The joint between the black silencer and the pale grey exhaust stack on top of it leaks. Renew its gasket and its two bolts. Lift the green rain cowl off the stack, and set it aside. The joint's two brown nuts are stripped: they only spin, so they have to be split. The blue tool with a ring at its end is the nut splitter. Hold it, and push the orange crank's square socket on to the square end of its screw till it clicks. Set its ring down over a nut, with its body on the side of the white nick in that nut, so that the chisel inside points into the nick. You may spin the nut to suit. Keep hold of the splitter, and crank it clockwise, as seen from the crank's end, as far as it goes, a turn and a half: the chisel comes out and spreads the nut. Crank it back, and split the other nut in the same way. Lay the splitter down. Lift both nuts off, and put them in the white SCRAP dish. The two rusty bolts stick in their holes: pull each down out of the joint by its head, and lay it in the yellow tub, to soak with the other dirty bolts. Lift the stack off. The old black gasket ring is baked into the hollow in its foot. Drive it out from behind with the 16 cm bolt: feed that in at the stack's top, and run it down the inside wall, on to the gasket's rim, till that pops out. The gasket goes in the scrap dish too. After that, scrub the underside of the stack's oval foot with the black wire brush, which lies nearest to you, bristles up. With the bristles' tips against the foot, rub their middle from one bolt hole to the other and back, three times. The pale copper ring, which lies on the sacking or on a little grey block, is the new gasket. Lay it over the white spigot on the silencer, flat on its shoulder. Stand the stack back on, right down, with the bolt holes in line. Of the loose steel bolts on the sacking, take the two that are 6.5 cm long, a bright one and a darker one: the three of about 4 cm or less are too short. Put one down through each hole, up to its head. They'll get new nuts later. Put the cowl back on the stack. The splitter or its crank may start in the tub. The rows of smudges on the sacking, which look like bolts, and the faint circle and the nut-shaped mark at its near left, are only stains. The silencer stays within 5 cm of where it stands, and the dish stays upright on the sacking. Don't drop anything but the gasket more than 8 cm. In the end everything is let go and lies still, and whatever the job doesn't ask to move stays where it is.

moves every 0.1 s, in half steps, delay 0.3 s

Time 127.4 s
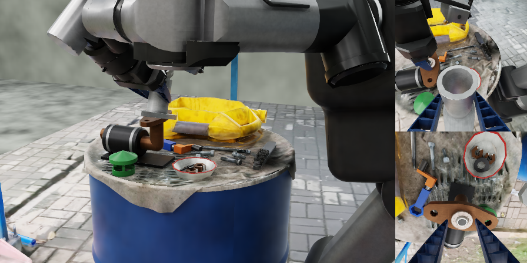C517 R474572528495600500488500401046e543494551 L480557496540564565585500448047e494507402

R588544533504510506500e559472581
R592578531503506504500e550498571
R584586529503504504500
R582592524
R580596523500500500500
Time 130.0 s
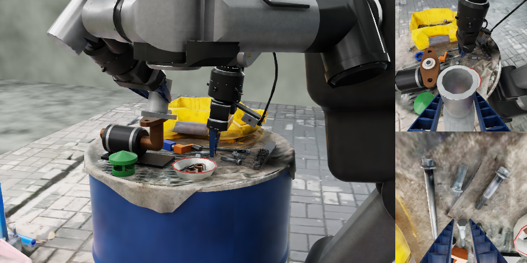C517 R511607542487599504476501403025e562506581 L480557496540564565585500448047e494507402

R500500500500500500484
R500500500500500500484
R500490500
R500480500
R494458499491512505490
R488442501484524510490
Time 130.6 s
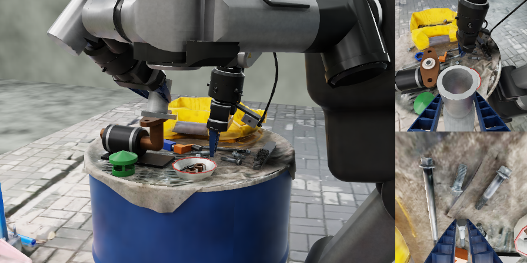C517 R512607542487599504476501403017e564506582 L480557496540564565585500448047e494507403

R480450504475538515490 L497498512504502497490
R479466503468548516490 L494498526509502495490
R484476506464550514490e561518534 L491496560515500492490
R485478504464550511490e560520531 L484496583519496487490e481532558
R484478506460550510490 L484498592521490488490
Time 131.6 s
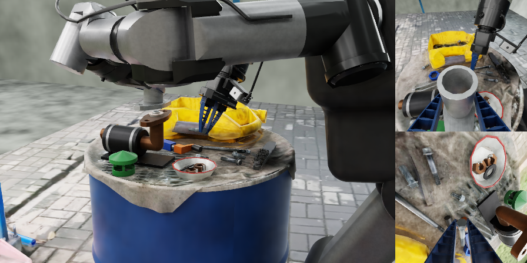C517 R504589542461587470425452455017e586506593 L474556522538545581590502457047e490516416

R481478511451542496490 L506516514
R480478510452540495490e532532507 L505510507
R481478511451536492490e529538505 L504508502
R480476508446534492490 L504506502
R481480511446534487490 L504504502
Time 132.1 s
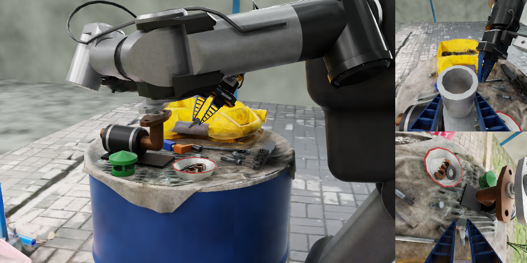C517 R499583543448571453416446510017e594509595 L474560530534539585593501463047e490522420

R482480509444532487490 L502502501
R481478507444526487490
R480480508443524484490 L504502502
R483482507451520486490 L504502502
R488488507461514488490 L504502502
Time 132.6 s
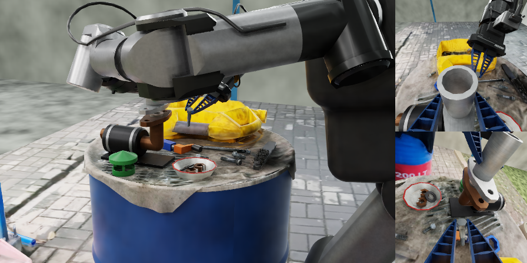C517 R494576544439549437421473555017e599519595 L474560530534539586593501463047e490522420

R491492505475508492490 L504502502
R494496504485506495490 L504502502
R497496501493504497490 L504502500
hold
Re501508498
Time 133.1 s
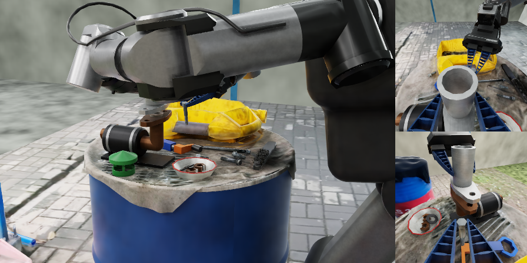C517 R491572546436535432427499568017e599526594 L474560530534539585593501463047e490522420

Re501510498
hold
hold
hold
hold
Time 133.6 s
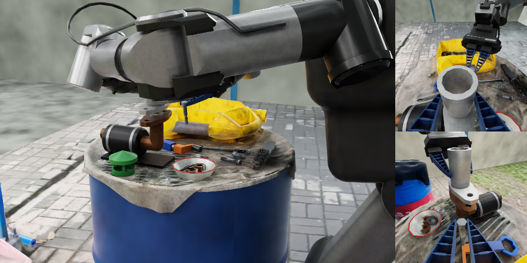C517 R491572546435535432428500569017e600527594 L475560530534539585593501462047e490522420

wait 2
L502508501
L503516499
L503520499
L504520502
L501516503
L499512502
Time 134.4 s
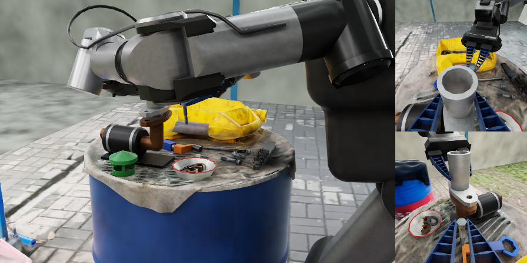C517 R491572546435534432428500569017e600527594 L475563530534539585593501462047e490523420

L499506502
L501504503
hold
hold
L502502501500502500520
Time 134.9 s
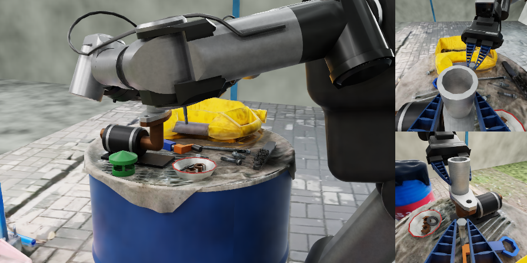C517 R491572546435534432428500569017e600527594 L475565530534539585593501463047e490524420

L502502501500502500520
L502502501500500500516
hold
hold
hold
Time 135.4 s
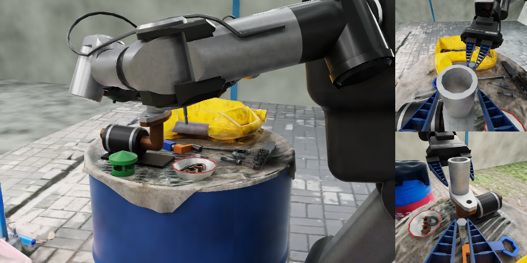C517 R491572546435534432428500569017e600527594 L475565530535539585592501462065e490525420

hold
L496494489
L492488480
L484472459499500502500
L479460441
L496458438502506528465
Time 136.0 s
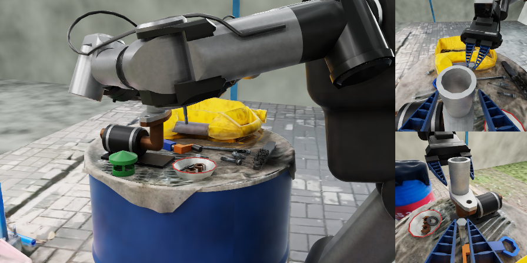C517 R491572546435534432428500569017e600527594 L474564528534539585593501462065e491523417

L522466444504512551465
L544480459501518558478
L551496473496520558495
L558508490495526557500e512476470
L559516497490528557500e506480487
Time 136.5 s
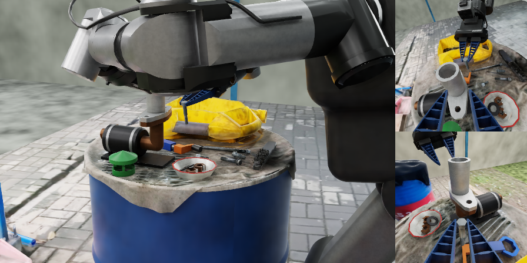C517 R491572546435534432428500569017e600527594 L476555515527548584585529456031e493515405

L563524508487530554500
L565530513486534553500
L566540520483538549500
L568546524481540549500
L568552524478540545500
